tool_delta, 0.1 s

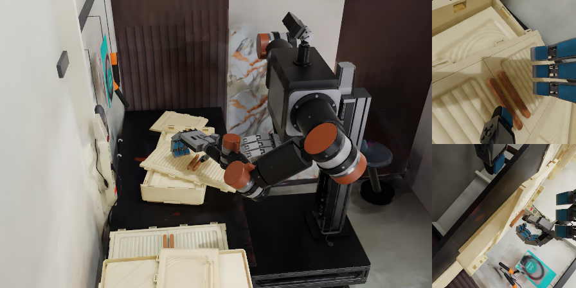R 172 1240 1668, -84 53 7, 54 83 13, 118, tips -100 -41 148, -149 -182 138, -121 -199 136, -91 -215 134. L -94 1194 1645, -19 98 -3, -91 -17 38, 56, tips -101 60 139, -109 131 141, -81 146 139, -50 154 133. Camera 1322, 0 56 83, 100 0 0

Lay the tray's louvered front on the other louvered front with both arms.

R482479525500500500501t500500500i500500500m500500500r500501500 L500500500500500500501t500500500m500500500r500500500
